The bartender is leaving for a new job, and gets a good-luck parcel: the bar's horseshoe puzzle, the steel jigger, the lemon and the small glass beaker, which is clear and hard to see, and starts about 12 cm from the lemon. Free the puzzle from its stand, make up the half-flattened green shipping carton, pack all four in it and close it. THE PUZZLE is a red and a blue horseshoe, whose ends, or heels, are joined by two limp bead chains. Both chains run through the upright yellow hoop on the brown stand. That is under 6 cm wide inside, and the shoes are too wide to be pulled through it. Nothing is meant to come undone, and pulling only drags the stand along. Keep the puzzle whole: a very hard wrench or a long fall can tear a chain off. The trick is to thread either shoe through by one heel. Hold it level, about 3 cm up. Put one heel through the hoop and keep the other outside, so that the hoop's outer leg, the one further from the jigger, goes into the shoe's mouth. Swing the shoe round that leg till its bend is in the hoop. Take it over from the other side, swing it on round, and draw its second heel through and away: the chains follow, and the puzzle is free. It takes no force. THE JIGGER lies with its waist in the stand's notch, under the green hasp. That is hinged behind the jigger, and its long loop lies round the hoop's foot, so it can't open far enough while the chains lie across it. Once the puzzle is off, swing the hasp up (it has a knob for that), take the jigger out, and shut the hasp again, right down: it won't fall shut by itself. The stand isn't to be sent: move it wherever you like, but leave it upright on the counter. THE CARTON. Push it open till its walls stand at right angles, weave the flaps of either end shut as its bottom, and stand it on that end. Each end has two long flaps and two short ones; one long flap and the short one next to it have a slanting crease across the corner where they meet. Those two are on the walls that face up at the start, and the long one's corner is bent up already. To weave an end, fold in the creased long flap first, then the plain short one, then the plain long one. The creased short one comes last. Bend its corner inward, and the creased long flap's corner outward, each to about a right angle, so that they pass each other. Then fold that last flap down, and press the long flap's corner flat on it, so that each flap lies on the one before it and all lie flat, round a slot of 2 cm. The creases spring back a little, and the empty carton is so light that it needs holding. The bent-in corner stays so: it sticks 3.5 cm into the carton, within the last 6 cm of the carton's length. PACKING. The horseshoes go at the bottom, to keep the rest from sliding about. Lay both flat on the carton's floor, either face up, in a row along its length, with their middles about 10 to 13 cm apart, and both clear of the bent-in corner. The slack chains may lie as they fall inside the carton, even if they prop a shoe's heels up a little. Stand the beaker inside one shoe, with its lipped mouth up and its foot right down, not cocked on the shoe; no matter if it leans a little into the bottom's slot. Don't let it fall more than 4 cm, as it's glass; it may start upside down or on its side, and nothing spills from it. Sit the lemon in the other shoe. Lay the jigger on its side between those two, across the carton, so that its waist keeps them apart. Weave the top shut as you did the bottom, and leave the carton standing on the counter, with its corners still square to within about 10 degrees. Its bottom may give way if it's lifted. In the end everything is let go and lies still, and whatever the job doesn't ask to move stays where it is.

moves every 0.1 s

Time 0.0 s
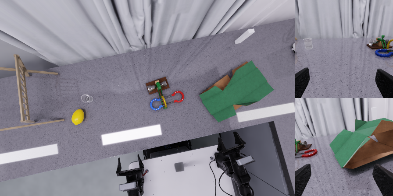C586 R613694211474507596595521524100 L474693186485503599599503515100

R493491503493497500493
R485483506485494501492
R479473512480492501488
R476464517480493501492
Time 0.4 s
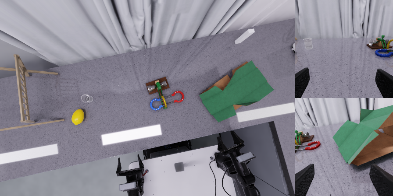C586 R609692213469525592593525525087 L474693186485503599599503515100

R474465523480495501488
R473468527481496500491
R479475521487498500500
R479477523490500498492
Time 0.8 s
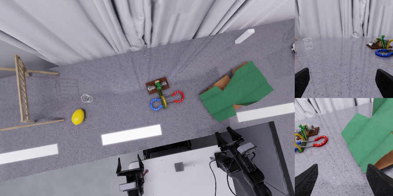C586 R601685220464545582592531524076 L474693186485503599599503515100

R478477526491501497492
R477474530491502497500
R475478532491502496491
R473484533491503495492
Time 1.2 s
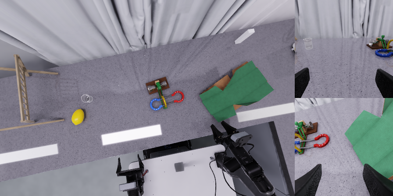C586 R592682230467559574594531518064 L474693186485503599599503515100

R472488533491503494500
R483487523495503495500
R483489522497504495491
R479492523497504494491
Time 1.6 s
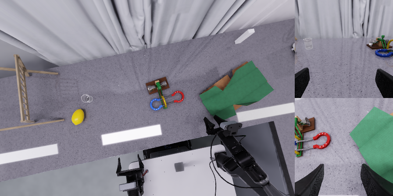C586 R583683238472569567596527512057 L474693186485503599599503515100

R475493528496506493500
R484489521499504495500
R485490519500505495492
R481492520501506494492
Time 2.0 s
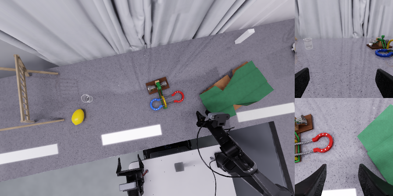C586 R574687245479575562597522506049 L474693186485503599599503515100

R477494524500507492500
R487489518502506494500
R488489516503506494492
R484491516504507494492
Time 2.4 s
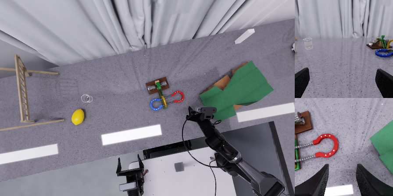C586 R564693251487579559599516501042 L474693186485503599599503515100

R481492518504508493495
R489487514505507494500
R495483512506507495492
R497480510507506496492
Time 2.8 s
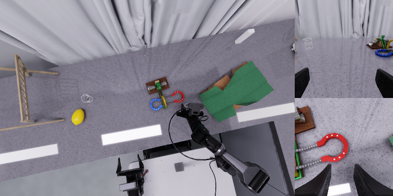C586 R556700255494581558599510496034 L474693186485503599599503515100

R498479510508506496500
R501477508508506496500
R503474508508506496500
R506471508507505497500
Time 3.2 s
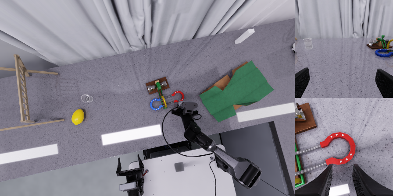C586 R551704256498581558600507493032 L474693186485503599599503515100

R507469507507505497500
R508468507508505497500
R508468506508505497500
R508468507508505497500
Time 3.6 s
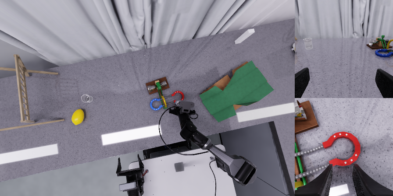C586 R549707257501581558600505492032 L474693186485503599599503515100

R511465506508504498500
R513463506508504498500
R515461505508504498500
R515461505508504498500
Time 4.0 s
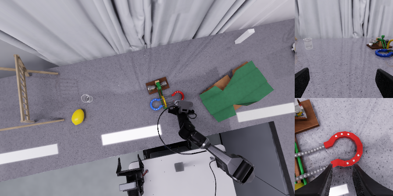C586 R548707257501581558599505491032 L474693186485503599599503515100

R515461505508503498500
R515461505508503499500
R513465504507503499500
R510474502505502500500
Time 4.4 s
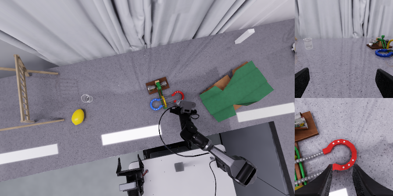C586 R550700259503578562599504490032 L474693186485503599599503515100

R506485501503502500500
R503495500
hold
hold
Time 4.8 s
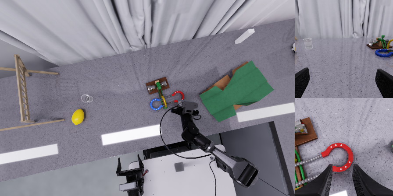C586 R551698259504577564599504488032 L474693186485503599599503515100

hold
R505514506
R510526512499501500500
R509525510
R510530514
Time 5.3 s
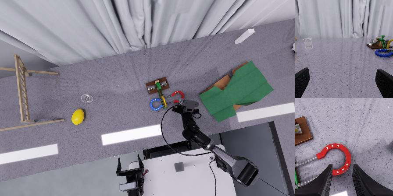C586 R553702261504577564599505488032 L474693186485503599599503515100

R510535517
R508537520
R506536521
R503527515
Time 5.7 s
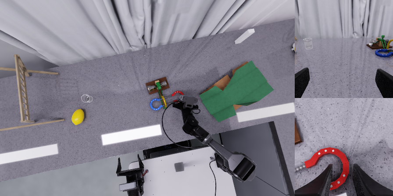C586 R556711267504577564599505488032 L474693186485503599599503515100

R502519510
R502513505
R502509503
R502508502
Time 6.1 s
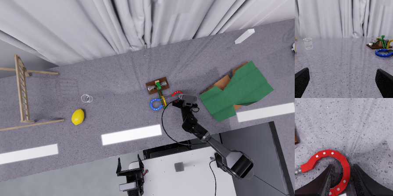C586 R556713268504577564599505488032 L474693186485503599599503515100

R502508502
R502507502499501499468
R502507501499501499468
R501505501499501500484
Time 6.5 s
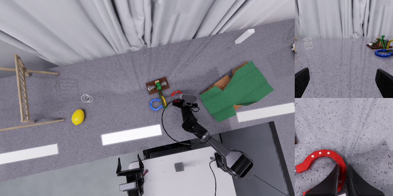C586 R556714268505577564599504488011 L474693186485503599599503515100

R500505500499501500490
R500505500499501500490
R500504500499501500490
R498493502499497500490
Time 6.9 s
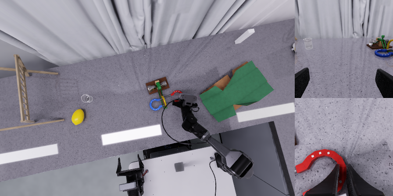C586 R556714269505577564599504488011 L474693186485503599599503515100

R496482503499493499490
R487481501500487499490
R480481498501484500490
R478481496502484502490
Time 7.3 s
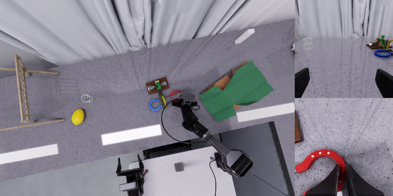C586 R554713269501579562600501498011 L474693186485503599599503515100

R476481496502484503490
R476481495503484504490
R476481494503485504490
R474481493503485505490
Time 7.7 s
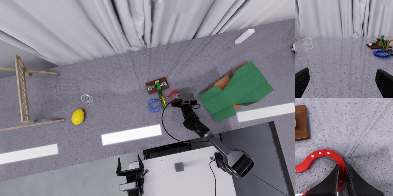C586 R552713270495579561600499509011 L474693186485503599599503515100

R472481492503486506490
R476482492503489506490
R479482492503486506490
R479481491503481506490
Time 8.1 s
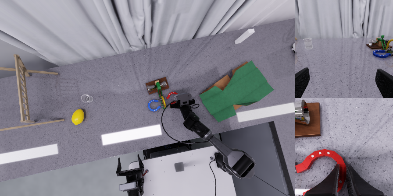C586 R549713269489579560598499520011 L474693186485503599599503515100

R479481491503480506490
R481481493503485506490
R480481493503491507490
R481481494503494507490
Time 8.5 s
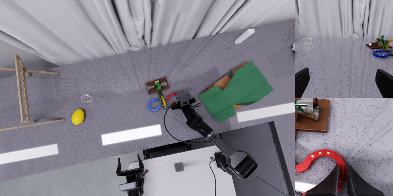C586 R549713268483580557595498531011 L474693186485503599599503515100

R482482495503495507490
R483482495503496507490
R484483496503497507490
R487485497503498506490
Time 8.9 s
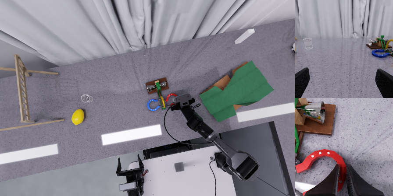C586 R546710267478578558594501534011 L474693186485503599599503515100

R491490498502498504490
R498497500
R505502503
R507502503
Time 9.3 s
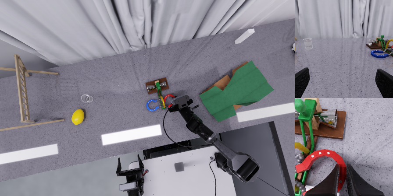C586 R542708266473576559593504537011 L474693186485503599599503515100

R506502503
R506502503
R506502502
R505502502
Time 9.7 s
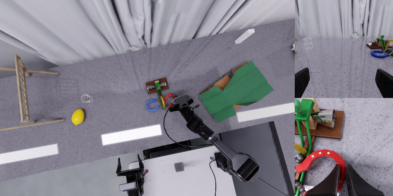C586 R544708266474577559593504536011 L474693186485503599599503515100

R503502501
hold
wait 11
R497500497499499501490
R493500494499498502490
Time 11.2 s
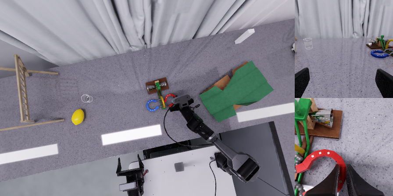C586 R544708266475577559593503535011 L474693186485503599599503515100

R490499492498498503490
R488498490498497504490
R489497492498497504490
R491497494499498504490
